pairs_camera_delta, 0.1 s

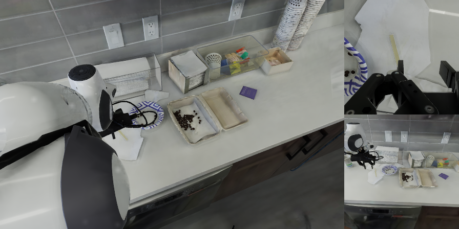R -246 61 865, -3 50 87, -88 40 -27, 57. Camera 998, 0 -60 -80

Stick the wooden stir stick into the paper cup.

position x=+22 y=-15 z=+17 rotation rx=-2.9 ry=-2.2 rz=-6.0 grip=+1
